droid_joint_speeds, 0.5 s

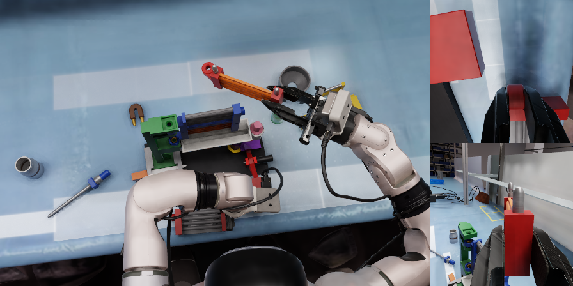R joints -45 -74 23 -9 82 4 32, 329 -77 338, 48 87 13, 87 -49 8, 19. L joints -90 14 -93 2 -84 71 3, 201 -15 19, 0 0 -100, -100 2 0, 14. Camera 86 37 952, 28 -3 -96, -10 -100 0

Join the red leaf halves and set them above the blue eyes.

[0.00, 0.00, 0.00, 0.00, 0.00, 0.00, 0.00, 1.00, -0.12, 0.45, 0.19, -0.34, -0.29, 0.16, 0.14, 1.00]
